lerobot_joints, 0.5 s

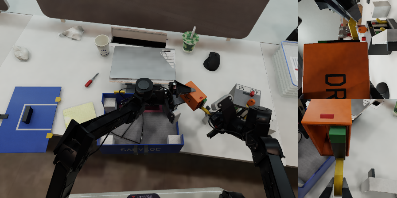R joints -9 60 47 -31 -34 -28, 305 -256 188, 68 45 -58, 55 -83 -1, 10. L joints -40 128 92 35 46 92, 380 -188 209, 5 -100 -1, -1 1 -100, 68. Camera 4 8 850, 49 -5 -87, -4 -100 4
{"right_j1.pos": -8.9, "right_j2.pos": 60.0, "right_j3.pos": 47.1, "right_j4.pos": -31.2, "right_j5.pos": -34.0, "right_j6.pos": -27.6, "right_grip.pos": 11, "left_j1.pos": -40.3, "left_j2.pos": 127.9, "left_j3.pos": 91.8, "left_j4.pos": 34.5, "left_j5.pos": 46.3, "left_j6.pos": 92.0, "left_grip.pos": 77}

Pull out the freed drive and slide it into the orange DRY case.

{"right_j1.pos": -8.8, "right_j2.pos": 60.2, "right_j3.pos": 47.4, "right_j4.pos": -31.2, "right_j5.pos": -34.0, "right_j6.pos": -27.5, "right_grip.pos": 27, "left_j1.pos": -40.3, "left_j2.pos": 128.0, "left_j3.pos": 91.9, "left_j4.pos": 34.8, "left_j5.pos": 46.7, "left_j6.pos": 91.8, "left_grip.pos": 31}
